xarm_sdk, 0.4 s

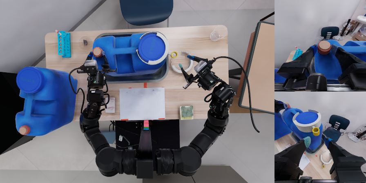R 407 -164 442, 69 62 -37, 68 -74 1, 41. L 456 202 429, 96 1 -26, 1 -100 1, 43. Camera 304 0 1214, -2 5 -100, -3 -100 -4
right.set_servo_cartesian([406.9, -163.6, 441.5, 178.4, -68.1, 44.0])
right.set_gripper_position(371)
left.set_servo_cartesian([455.7, 202.1, 429.0, 178.6, -74.7, 1.8])
left.set_gripper_position(384)

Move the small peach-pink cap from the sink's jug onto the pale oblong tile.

right.set_servo_cartesian([406.9, -163.4, 441.4, 178.3, -68.1, 44.1])
right.set_gripper_position(382)
left.set_servo_cartesian([455.5, 203.1, 460.4, 178.5, -74.4, 2.0])
left.set_gripper_position(325)
